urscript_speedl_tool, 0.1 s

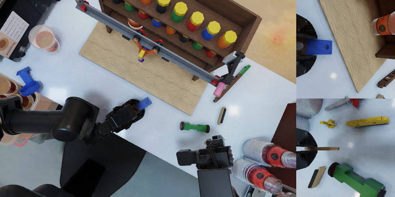R 358 754 -106, 49 86 11, -22 0 98, 6. L 33 808 32, 60 70 38, 54 0 -84, 34. Camera 840, 9 99 9, 100 -9 0

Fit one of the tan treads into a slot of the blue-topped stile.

speedl(in_tool([0.000, 0.000, 0.000, 0.00, 0.00, 0.00]), a=5) # right
rq_move(255) # right
speedl(in_tool([-0.012, 0.001, 0.012, 0.00, 0.00, 0.00]), a=5) # left
rq_move(255) # left
